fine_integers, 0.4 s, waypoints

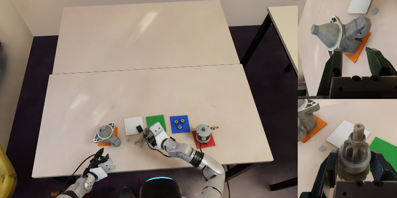R 353 29 86, 65 59 -47, 64 -76 -8, 43. L 262 226 92, 85 -28 -44, -52 -43 -74, 35. Camera -18 41 1085, 48 -2 -88, -5 -100 0
35327,2949,8639,-22652,-7639,-13109,4294,26166,22631,9207,-19381,14434,-14226,3493

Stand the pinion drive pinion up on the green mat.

40110,-9,8637,-22420,-7371,-13785,2484,26274,19330,9317,-22148,13900,-13772,3392
